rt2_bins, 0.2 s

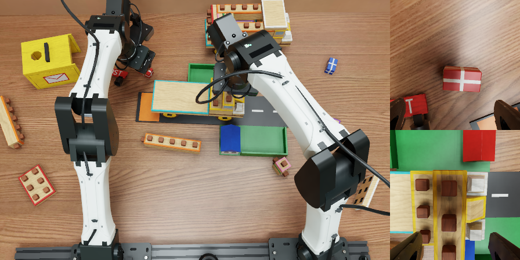R 397 -66 172, 24 -2 -97, -9 -100 0, 58. L 536 194 75, 25 -13 -96, -47 -88 -1, 77. Camera 18 44 908, 34 -2 -94, -3 -100 1

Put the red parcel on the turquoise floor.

0 128 128 128 128 128 128 99 128 128 126 128 128 127 43
